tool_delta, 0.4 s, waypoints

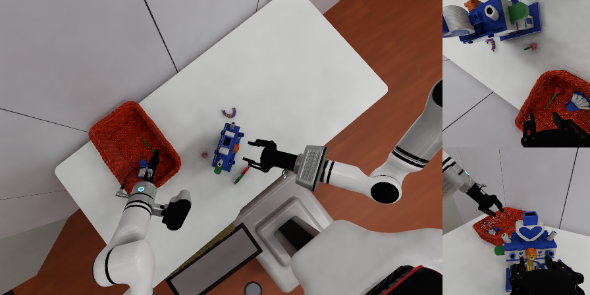R 85 643 47, -82 50 27, 31 1 95, 43. L -199 649 26, -8 81 58, -41 50 -76, 39. Camera 825, 0 100 9, 100 0 0

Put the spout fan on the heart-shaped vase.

R500500500500500500501 L455520522498491551499
